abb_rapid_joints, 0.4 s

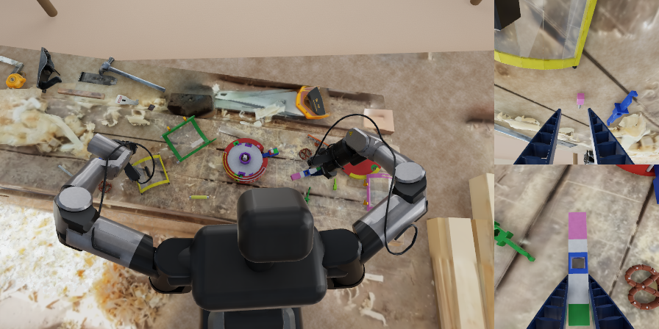R joints -73 -75 97 -80 43 -56 -18, 344 -258 13, -14 48 -87, 96 27 0, 22. L joints -79 88 -100 -88 -98 -42 27, 438 497 61, 30 19 -93, -56 83 -1, 33. Camera -14 33 1271, 30 -2 -95, -5 -100 1
T_ROB_R: MoveAbsJ [-73.2,-74.9,96.9,-79.5,43.3,-55.6,-17.8], vmax, fine, tool0;
T_ROB_R: g_MoveTo 22.2;
T_ROB_L: MoveAbsJ [-78.6,87.8,-100.2,-88.3,-98.3,-42.4,27.3], vmax, fine, tool0;
T_ROB_L: g_MoveTo 33.3;

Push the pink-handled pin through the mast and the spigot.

T_ROB_R: MoveAbsJ [-75.2,-77.2,96.7,-82.1,43.7,-56.7,-16.0], vmax, fine, tool0;
T_ROB_R: g_MoveTo 0.0;
T_ROB_L: g_MoveTo 33.7;
